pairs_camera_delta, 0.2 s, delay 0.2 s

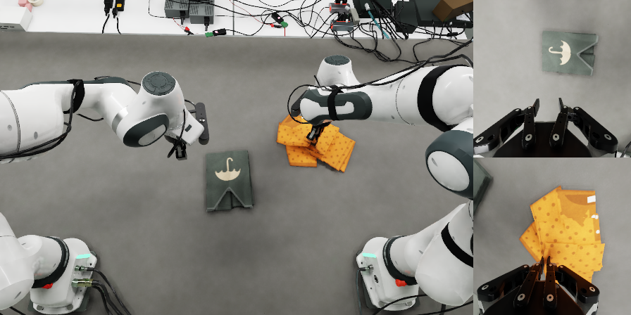R 293 -60 1070, 4 61 79, 59 -65 47, 10. L -179 -29 937, -3 38 92, 18 91 -37, 50. Camera 1023, 3 -39 -92

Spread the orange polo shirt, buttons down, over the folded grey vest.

R: position x=-67 y=-14 z=+23 rotation rx=-1.3 ry=+10.8 rz=+19.3 grip=-10 | L: position x=+0 y=+0 z=+0 grip=-1
